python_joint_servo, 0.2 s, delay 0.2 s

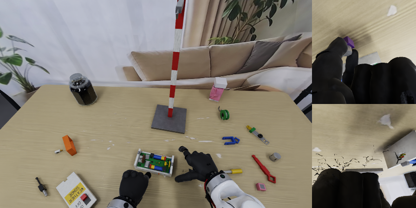R joints -116 -79 82 -107 -76 -8 9, 361 -122 36, 14 70 -70, -98 20 0, 85, tips -27 -86 212, -11 -204 208, -4 -128 129, 4 -129 100, 23 -132 101. L joints 97 -56 -33 -112 92 37 -25, 290 49 19, 1 -25 -97, 100 1 1, 12, tips -7 151 190, 1 160 180, -21 139 96, -6 135 87, 10 128 81. Camera 161 -12 621, 68 1 -74, 0 -100 -1
right.servo_j([-2.018, -1.372, 1.435, -1.862, -1.319, -0.132, 0.163])
right.gripper.move(0.085)
right.move_thumb(-0.027, -0.086, 0.212)
right.move_index(-0.011, -0.204, 0.208)
right.move_middle(-0.004, -0.128, 0.129)
right.move_ring(0.004, -0.129, 0.100)
right.move_little(0.023, -0.132, 0.101)
left.servo_j([1.688, -0.972, -0.578, -1.947, 1.600, 0.646, -0.438])
left.gripper.move(0.012)
left.move_thumb(-0.007, 0.151, 0.190)
left.move_index(0.001, 0.160, 0.180)
left.move_middle(-0.021, 0.139, 0.096)
left.move_ring(-0.006, 0.135, 0.087)
left.move_little(0.010, 0.128, 0.081)

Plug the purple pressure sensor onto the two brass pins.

right.servo_j([-2.020, -1.372, 1.442, -1.905, -1.290, -0.143, 0.193])
right.gripper.move(0.069)
right.move_thumb(-0.015, -0.099, 0.213)
right.move_index(0.001, -0.189, 0.207)
left.servo_j([1.683, -0.938, -0.586, -2.054, 1.632, 0.642, -0.537])
left.gripper.move(0.000)
